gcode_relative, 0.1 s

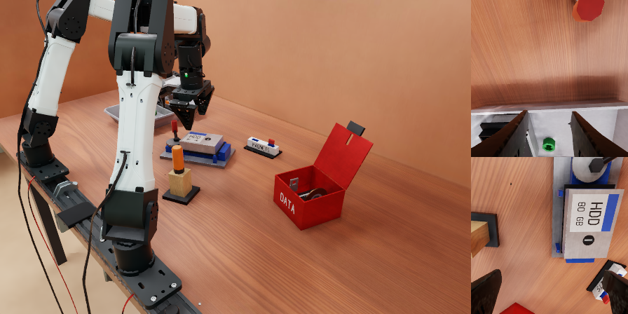R 332 -8 156, 5 3 -100, 88 48 6, 91. L 414 241 109, 8 2 -100, -98 15 -8, 35. Camera -183 -695 521, 60 62 -50, 72 -70 0

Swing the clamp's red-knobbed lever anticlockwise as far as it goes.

T1 G91 G1 X-7.0 Y-5.2 Z2.8 A0.7 B-0.9 C0.0 S50.3
T2 G91 G1 X-3.4 Y-8.8 Z-0.9 A-0.2 B0.5 C-0.3 S33.6
